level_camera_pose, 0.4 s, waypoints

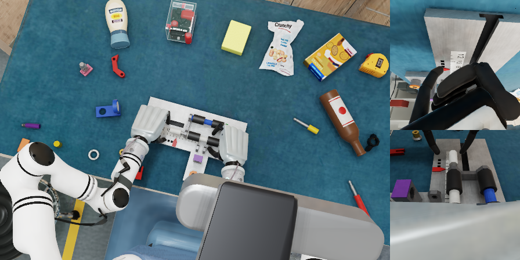R 52 1083 180, -73 64 24, 30 -1 95, 36, tips -31 76 136, -35 126 135, -30 80 72, -46 83 67, -64 89 60. L -89 1084 212, 57 81 -13, 21 1 98, 40, tips 35 73 136, 39 129 134, 32 81 71, 49 85 65, 65 90 57. Camera 1125, 0 98 19, 100 0 0
R513771295427564524530499595036t500500500i500500500m500500500r500500500l500500500 L478771303557581487521501598040t500500500i500500500m500500500r500500500l500500500

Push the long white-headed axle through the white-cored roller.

R513771295427564524530499595040t500501500i500499500 L477771300557581487521501598047
